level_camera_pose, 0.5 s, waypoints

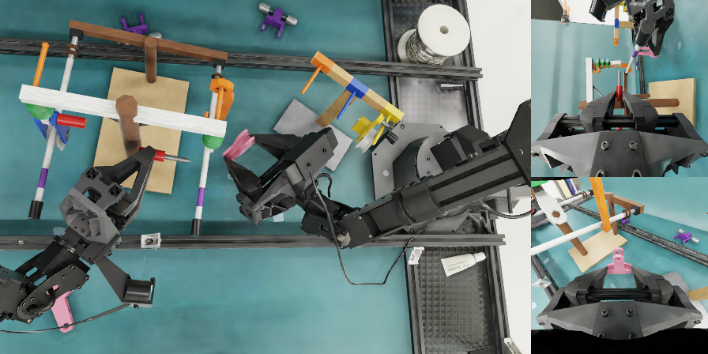R 124 691 200, -64 46 62, 72 8 69, 53. L -19 586 150, 60 9 80, -2 99 -11, 12. Camera 758, 22 95 22, 98 -22 0
R531673300436546562572508569053 L495647287560509580498599489012

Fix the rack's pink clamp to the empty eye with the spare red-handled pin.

R526675299417545534540505592041 L495647287560509579498599490000
